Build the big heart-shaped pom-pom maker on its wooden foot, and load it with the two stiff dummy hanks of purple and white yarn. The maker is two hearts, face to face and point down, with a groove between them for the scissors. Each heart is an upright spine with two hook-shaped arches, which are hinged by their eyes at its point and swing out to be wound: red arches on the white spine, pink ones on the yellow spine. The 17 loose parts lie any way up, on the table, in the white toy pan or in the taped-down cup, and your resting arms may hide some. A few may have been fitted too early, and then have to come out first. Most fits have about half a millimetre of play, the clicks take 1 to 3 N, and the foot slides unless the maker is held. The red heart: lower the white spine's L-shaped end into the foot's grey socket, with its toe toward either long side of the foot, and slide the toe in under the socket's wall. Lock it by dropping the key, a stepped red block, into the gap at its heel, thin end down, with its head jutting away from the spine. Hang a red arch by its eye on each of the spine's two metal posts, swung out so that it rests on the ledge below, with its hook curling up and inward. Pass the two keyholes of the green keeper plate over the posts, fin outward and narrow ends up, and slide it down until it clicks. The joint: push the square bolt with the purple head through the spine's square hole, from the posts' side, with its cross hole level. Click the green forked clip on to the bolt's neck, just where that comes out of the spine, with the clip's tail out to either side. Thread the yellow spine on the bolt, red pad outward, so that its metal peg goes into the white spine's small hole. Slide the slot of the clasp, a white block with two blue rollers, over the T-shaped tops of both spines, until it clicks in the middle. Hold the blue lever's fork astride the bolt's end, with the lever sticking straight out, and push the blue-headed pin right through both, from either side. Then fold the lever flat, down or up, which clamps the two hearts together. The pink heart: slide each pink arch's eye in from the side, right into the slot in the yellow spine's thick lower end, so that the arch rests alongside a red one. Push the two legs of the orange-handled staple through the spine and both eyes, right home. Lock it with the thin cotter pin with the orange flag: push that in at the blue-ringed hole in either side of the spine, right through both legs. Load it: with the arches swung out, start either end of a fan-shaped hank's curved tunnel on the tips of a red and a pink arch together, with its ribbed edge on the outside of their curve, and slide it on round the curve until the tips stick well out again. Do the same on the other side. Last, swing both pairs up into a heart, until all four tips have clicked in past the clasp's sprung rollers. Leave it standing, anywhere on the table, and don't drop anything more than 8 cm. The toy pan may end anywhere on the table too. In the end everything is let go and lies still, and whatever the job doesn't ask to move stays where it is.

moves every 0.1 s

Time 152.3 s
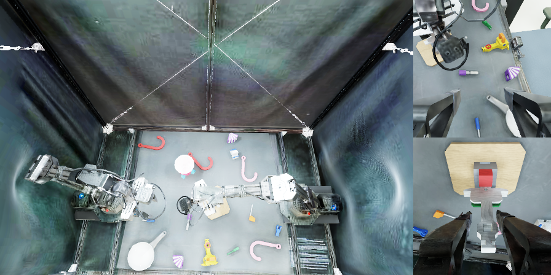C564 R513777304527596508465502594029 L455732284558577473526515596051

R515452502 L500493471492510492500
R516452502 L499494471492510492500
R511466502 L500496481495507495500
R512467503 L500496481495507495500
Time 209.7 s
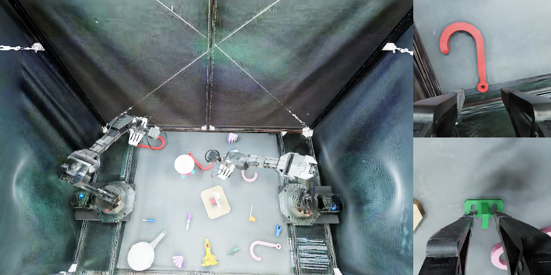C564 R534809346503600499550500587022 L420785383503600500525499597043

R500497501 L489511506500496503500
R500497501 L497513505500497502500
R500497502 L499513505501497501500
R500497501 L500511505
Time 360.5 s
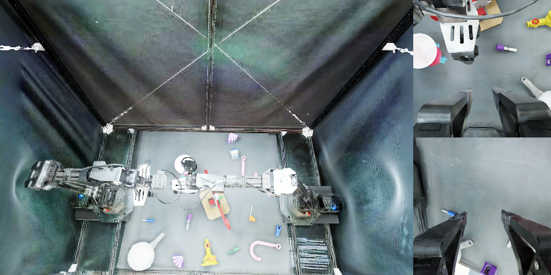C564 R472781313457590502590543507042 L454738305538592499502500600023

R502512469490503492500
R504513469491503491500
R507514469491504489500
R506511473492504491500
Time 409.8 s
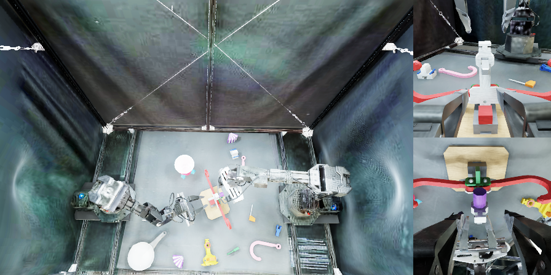C564 R523766309481597489538497408050 L505779303592511537463498593033

R490480501504501493500 L486473492500499497500
R488480498505500490500 L485465492500498496500
R491488496504499492500 L490478492
R492506496504499492500 L492479488498502498500
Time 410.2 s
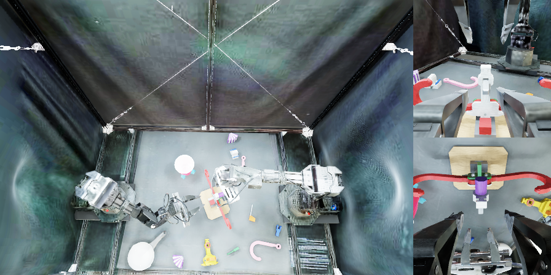C564 R521760309490599494538498408050 L501769301592507539461500592033

R490521498505500492500 L492476483497504498500
R488528496506500491500 L491469478495506497500
R491519497504500494500 L494481483497505499500
R495509499502500497500 L497482480496507499500
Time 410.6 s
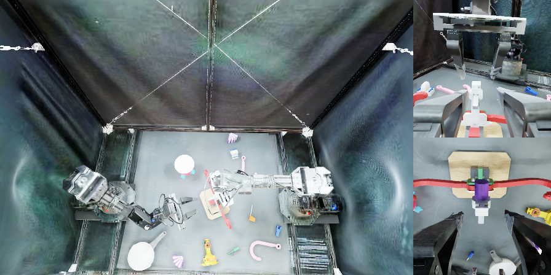C564 R518767307498600499539499408050 L498759297594504535465505593033

R497502501 L499480474494510500500
R498500501 L500474467493513499500
L501472464493515499500
L501471463492515498500
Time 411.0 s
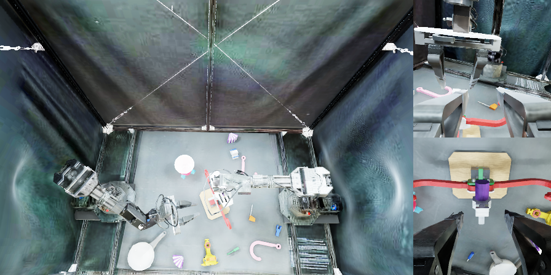C564 R518768308499600499539500408050 L497749288598506521478514597033

R498501501 L502473465493515498500
L502473463495515499500
L501472462495516499500
L500474464495516499500
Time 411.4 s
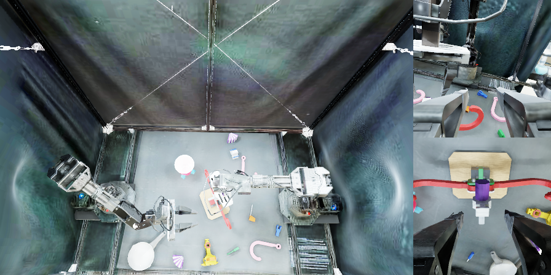C564 R518768308499600499539500408050 L497740278600505504495521598033

L498474463496516499500
L497473463496517499500
L496474465496516499500
L494474464497517500500
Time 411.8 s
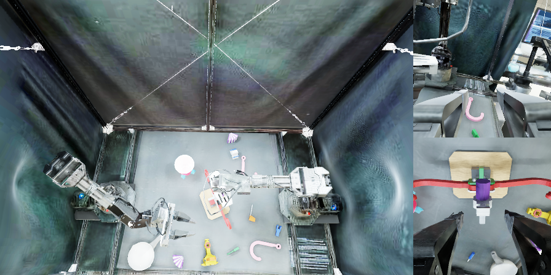C564 R518768308499600499538500408050 L495731268599504486513525596033

L491473464498518500500
L492475467499516500500
L489475468500517500500
L486475468501518501500
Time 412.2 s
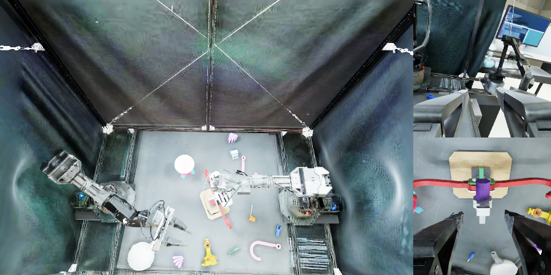C564 R518768308499600499538500408050 L490722258594504466532527591033

L488478473502515501500
L485479476504515503500
L480478476506517504500
L485483481503513504500
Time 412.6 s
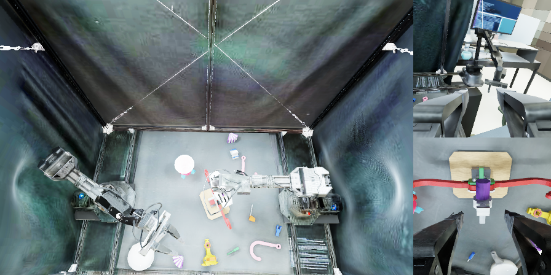C564 R518768308499600499538500408050 L483715250586508449548523585033

L486487488504513504500
L491493492505507505500
L486491494508508507500
L481495500515508508500
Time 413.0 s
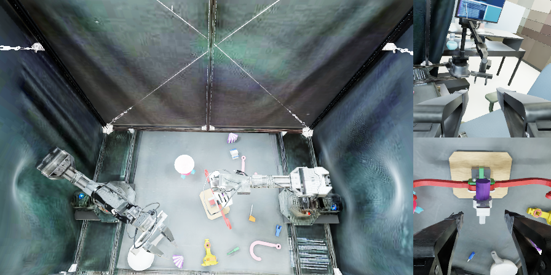C564 R518768308499600499538500408050 L477712248578517440557523579033

L478498508520508509500
L481503519519504511500
L484508526518501513500
L487510532517497514500
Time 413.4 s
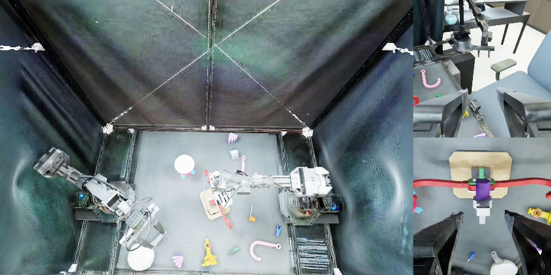C564 R518768308499600499538500408050 L468714256571541442559511580033

L489512535516494515500
L495507524510495510500
L496507524508493510500
L495509529509491511500
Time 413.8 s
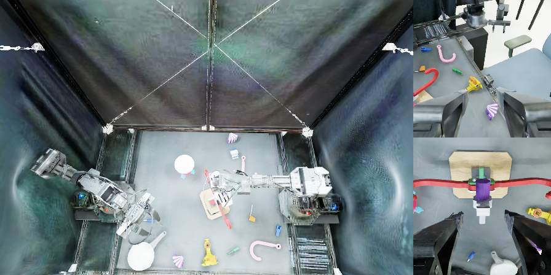C564 R518768308499600499538500408050 L464717267568558454551507585033

L497508525508493510500
L497508527508492510500
L496509531508489512500
L497508525506491510500
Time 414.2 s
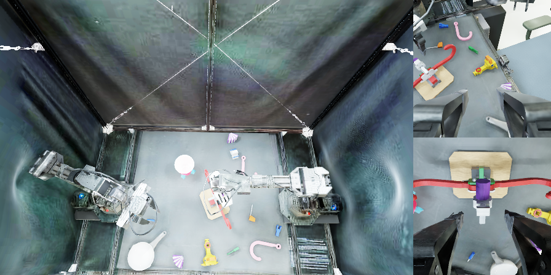C564 R518768308499600499538500408050 L460720277564569468542503591033

L496508527506490510500
L494510531507488512500
L496508525506489509500
L496509526505488510500
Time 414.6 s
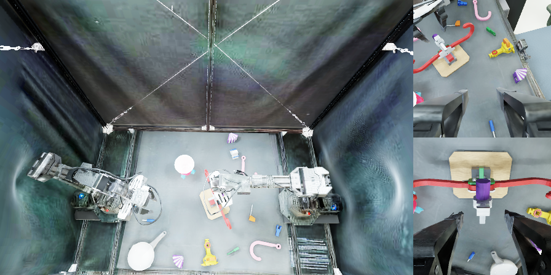C564 R518768308499600499538500408050 L456723287560578481530500595033

L494511529505487512500
L497508523504489509500
L498512523503488510500
L498516523503488512500
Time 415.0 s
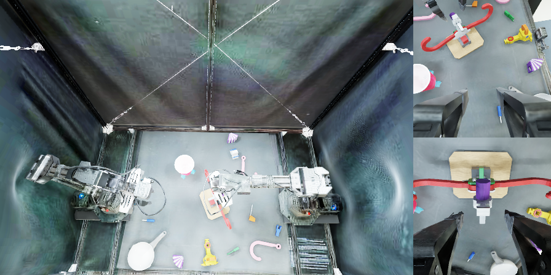C564 R518768308499600499538500408050 L453726297553585493517498598033

L499515521503489511500
L502518514501491510500
L506520508500494508500
L507521507499495508500
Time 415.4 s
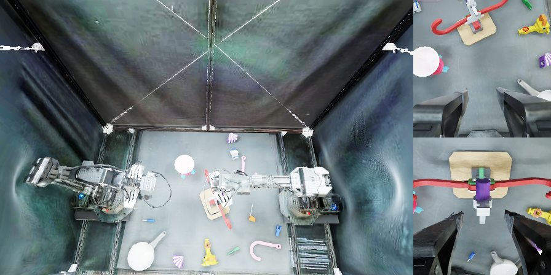C564 R518768308499600499538500408050 L452729302547588499509497600033

L507519505499496507500
L506517503499496506500
L506515502499497505500
L506514502499497505500
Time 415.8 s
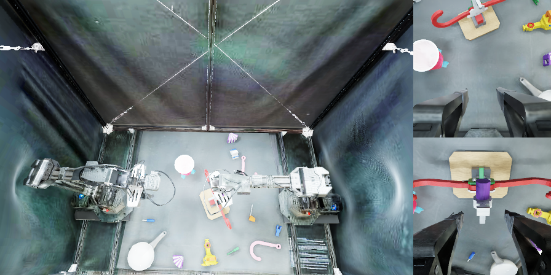C564 R518768308499600499538500408050 L452734304543590499505498600033

L506514503499497505500
L506514503499497506500
L506512502499498505500
L505510500499499504500
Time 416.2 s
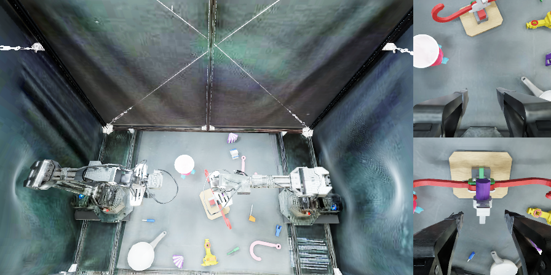C564 R518768308499600499538500408050 L453737305541591500502499600033

L505507499499499503500
L505506499500499503500
L505506499
L504505499
L505506498499500503500
L505506498499500503500
L505505499
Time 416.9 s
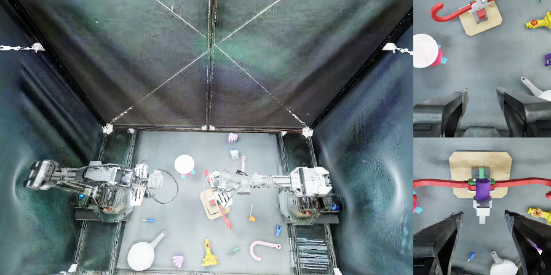C564 R518768308499600499538500408050 L453737305540591499502500600033

L505505499
L505506500
L505505499
L504505499
L505505499
R500508500501501500500 L505505500
R501516500 L505505499
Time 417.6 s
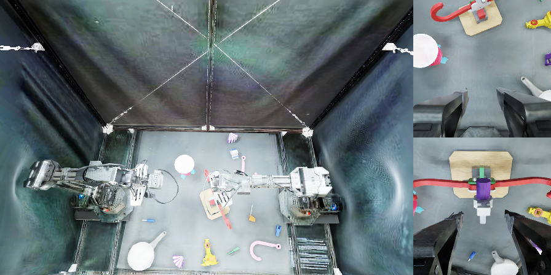C564 R517769308498600500538500407050 L453737305540592499502500600033

R503519501502501498500 L505505499
R503519499 L505505499
R503517499 L505505499
R503515498 L505505499
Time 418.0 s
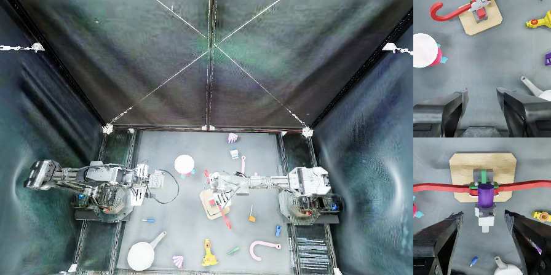C564 R517774308499600501537501407050 L453737305540592499502500600033

R502514498 L503503499
R502513498 L503503499
R503513498 L503503500
R503512498 L503503499
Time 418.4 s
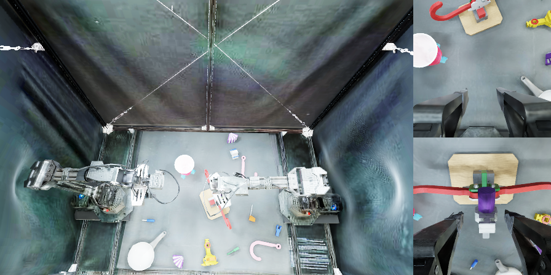C564 R517776308499600501536501407050 L453738305539592499502500600033

R503509498 L503503499
R503507498 L503502499
R503505498 L503502500
R503505498 L503502499
R503504498 L503502499
R503505498 L503502499
R503505498 L503502499
R503505498 L503502499
R503505498 L503502499
R503505498 L503502499
R503504498 L503502499
R503505498 L503502499
R503504498 L503502499
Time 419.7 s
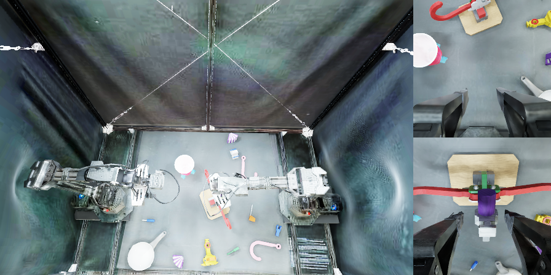C564 R517778308499600501536501407050 L453738305539592499502500600033

R503504498500499499460 L503502499
R502503498500499499460 L503502499
R501502499500499499464 L503502499
R501501499500500500473 L503502499
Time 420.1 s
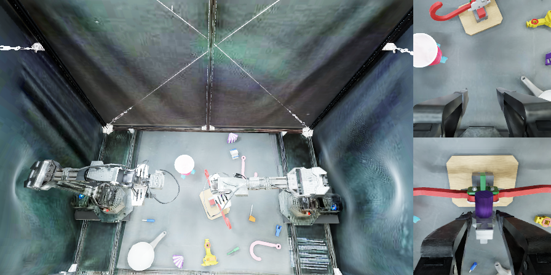C564 R518778308499600501537501407028 L453738305539592499502500600033

R501501499500500500473 L503502499
R501501499500500500473 L503502499
R501502499 L503502499
R502501499 L503502499
R501502499 L503502499
R502502499 L502501499
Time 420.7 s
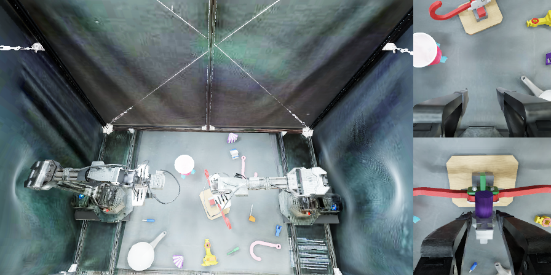C564 R518778308499600501537501407028 L453738305539592499502500600033

L502501500
L502501499
hold
L502501500
L502500500
L502501500
L502500500
L502501500
hold
R500485500 L502501499
R500470500 L502501499
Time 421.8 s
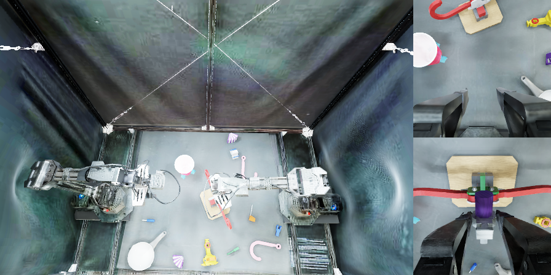C564 R518778308500600501537501407028 L453738305539592499502500600033

R497467499500493500490 L502501500
R491469498500486502490 L502500499
R489473498499481503490
R489478499499479503490
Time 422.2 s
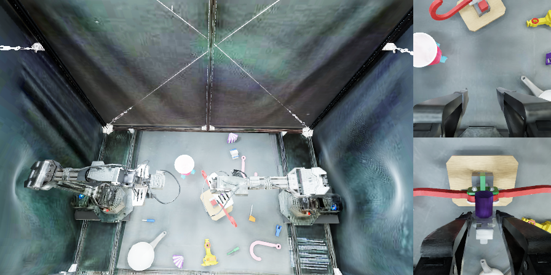C564 R518771307503600501552499415028 L453738305539592499502500600033

R489481499499479503490
R489482499500479503490
R489483499500479503490
R489483499500479503490
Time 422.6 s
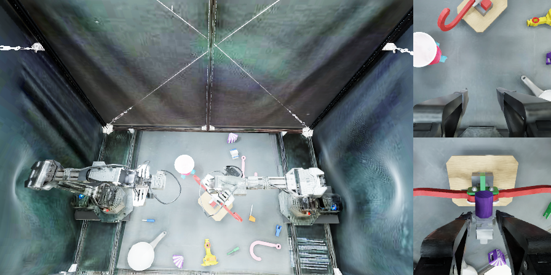C564 R516768306503600500573498432028 L454739305538593499502500600033

R490484499500479503490
R490483499500478503490
R490484500500478503490
R490485499499479503490
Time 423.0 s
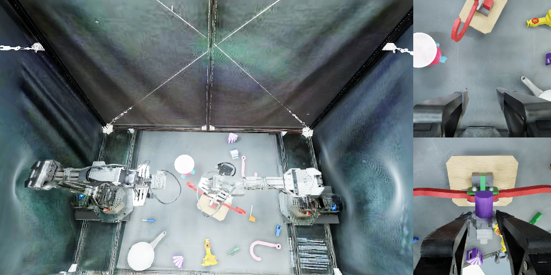C564 R515766305504600500588497452028 L454738304538592499502500600033

R490485499499479504490
R491485500500479504490
R491486499500479503490
R490486499500479503490
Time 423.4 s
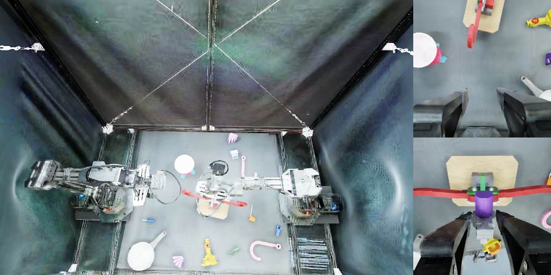C564 R513765305504600500598496481028 L454738304538592499502500600033

R491487499500478503490
R491487500500478504490
R491487500500479504490
R490487500500479504490
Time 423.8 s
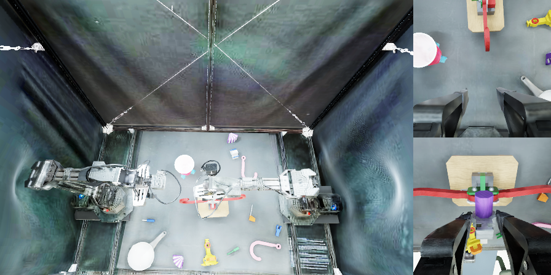C564 R512765304504600500600496505028 L454738304538592499502500600033

R490488500499479504490
R491489500499479504490
R491490500500479504490
R491490500500479504490
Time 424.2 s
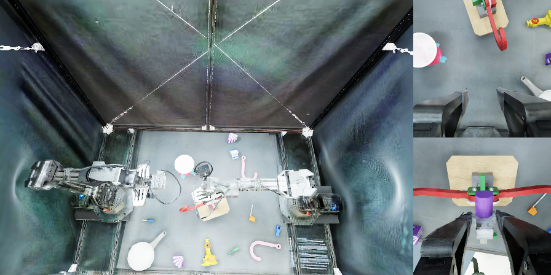C564 R510766303504600500594496535028 L454738304538592499502500600033

R490490500500478504490
R490490500500478504490
R490492500499479504490
R491491500499479504490
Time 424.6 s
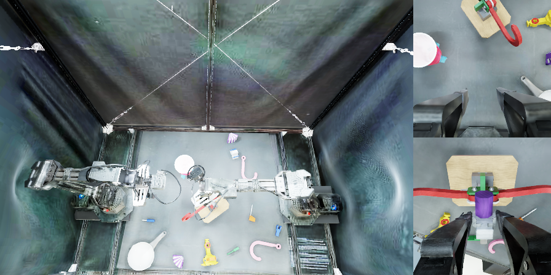C564 R509767303504600500581497559028 L454738304538592499502500600033

R490492500500479504490
R490492500500479504490
R490493500500478504490
R490493499499478505490
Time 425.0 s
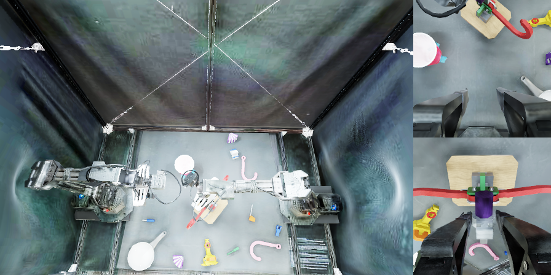C564 R507769302505600500561497579028 L454738304538592499502500600033

R489493500499479505490
R489494500499479505490
R489496500499479504490
R489496500499479504490
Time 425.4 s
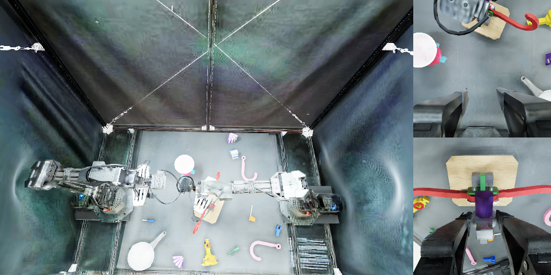C564 R506772302505600500538498592028 L454738304538592499502500600033

R490497500500484505490
R491498500500489505490
R493497500500493505490
R495498501500497503490
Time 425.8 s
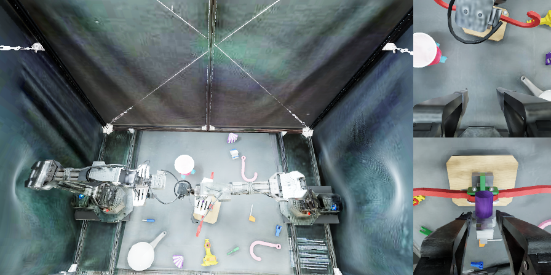C564 R504774301503600500526499597028 L454738304538592499502500600033

R496498502500499503490
R496498501500499503490
R496498502500499503490
R496496501500499504490
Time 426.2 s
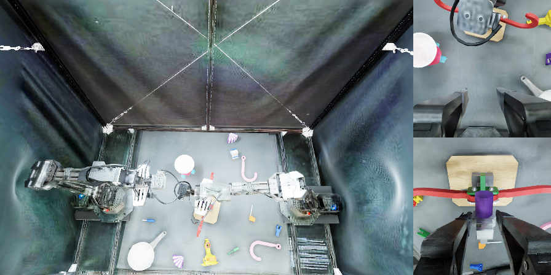C564 R505777301503600500525499597028 L454738304538592499502500600033

R496496501500499504490
R495493501500500504490
R495491501500500504490
R495491501500500504490
R496491501499499503490
R496491501500499503490
R496491501500500503490
R496491502500500503490
R495491501500500504490
R496491501500500503490
R495491501500499503490
R496491501499500504490
R496491501500500503490
R495491501500500503490
R495493501500500503490
R495495501500500503490
R495497501500499504490
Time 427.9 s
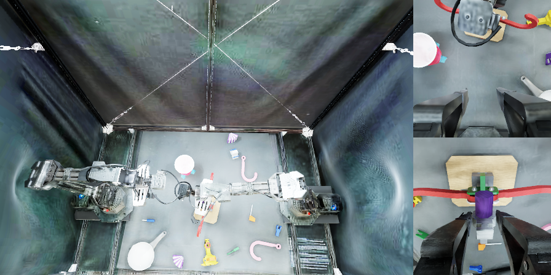C564 R505778302503600500525499597028 L454738304538592499502500600033

R495499501500499503490
R496501500499500503490
R496503500
R496502500
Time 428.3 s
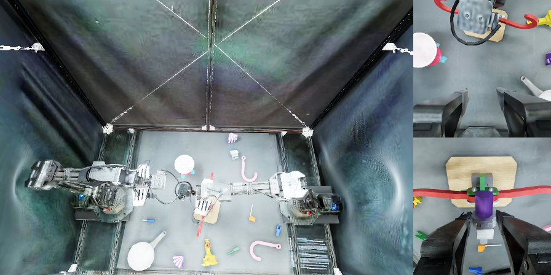C564 R504778302502600501525499597028 L454738304538592499502500600033

R496501500
R495502500
R495502500
R496502500
R496502500
R496502500
R496502500
R495502500
R496501500
R496502500
R496502500
R496502500
R499502500500500501490
R501502499
R501501500500500500514
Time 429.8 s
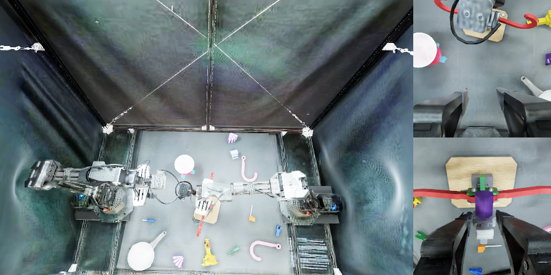C564 R505778302501600501525499597028 L454738304538592499502500600033

R500502500500500500514
R499501500500500500512
R497497500
R496494501
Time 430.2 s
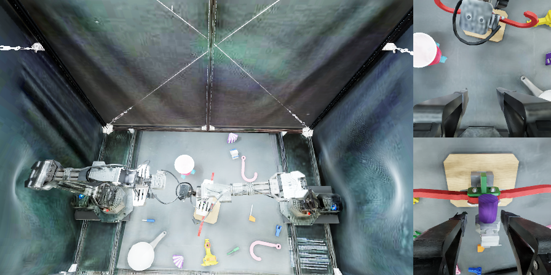C564 R506780302503600501525499597040 L454738304538592499502500600033

R497495501
R497495501
R497494501
R497494500
R496494501
R496494501
R497494501
R497494500
R496494500
R496494501
R496494501
R497494501
R497495501
R497494500
R497494501
R497494500
R497494501
R497494501
R497494501
R497494501
R497495501
R497485501 L486502506501498501521
R497474501 L472504511502496501521
R497468501 L464506515502495502512
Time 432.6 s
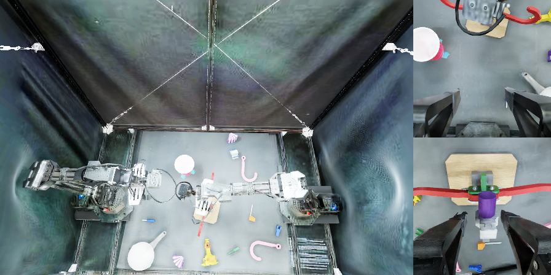C564 R505776301503600501525499597040 L448738306538592501500499600053

R498463497500499502492 L473512525505490500500
R499459495500498502492 L484516535507485497500
R500467494500498502495 L492515528506488497500
R503477481500494503500 L498513527506489496500
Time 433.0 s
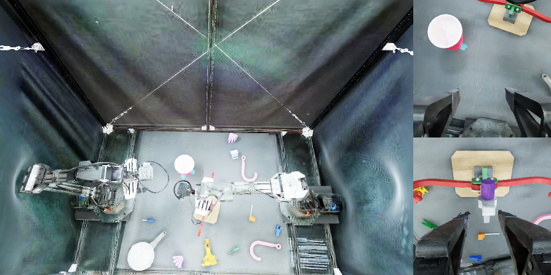C564 R505767300503600501523499597033 L443741315541590512486493599054

R507484470500490503500 L501513527507489495500
R509486460500486503500 L502513530508488494500
R508491471500490502500 L502510520505492497500
R509497474500491502500 L503510521506493497500
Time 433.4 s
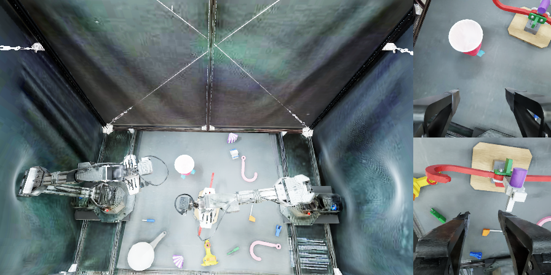C564 R508764288501600501511499599033 L444744323545586524475487596054

R512501473500489502500 L505512525507492495500
R514503466500487503500 L506512530508491493500
R511501474500490502500 L504509521506493496500
R512506476499490502500 L505509521507494495500
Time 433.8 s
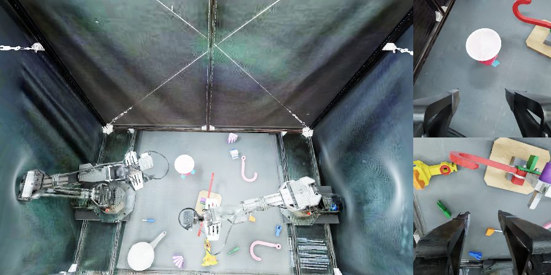C564 R512765278499600501498499600033 L446746331549580535465482592054

R515512477500490501500 L508510524508495494500
R517515471500488502500 L509512529510494492500
R513509477500491502500 L505509521507495495500
R514512479499491502500 L508510518507498495500
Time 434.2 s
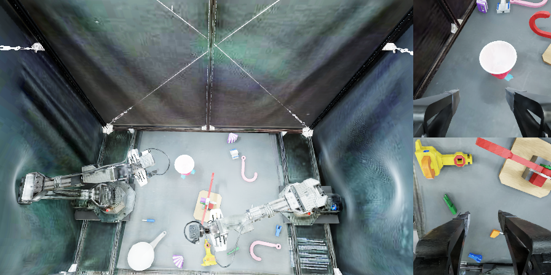C564 R517770269497600500487499599033 L449749339554571544459477588054

R516517481499491502500 L511512520509500494500
R519523478499490502500 L514513524510499492500
R514515482500492501500 L509511517507499495500
R515516484500492501500 L511513510506503495500
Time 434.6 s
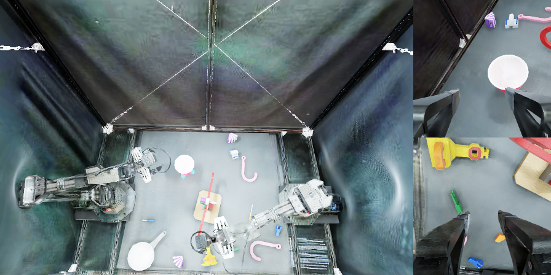C564 R522777262496600499478500598033 L453751345561561551457472586054

R518521485500492501500 L516517507506506494500
R521527483500490501500 L520519508507508493500
R515517486499492501500 L513515505505505496500
R516518489499493501500 L512516498503507497500
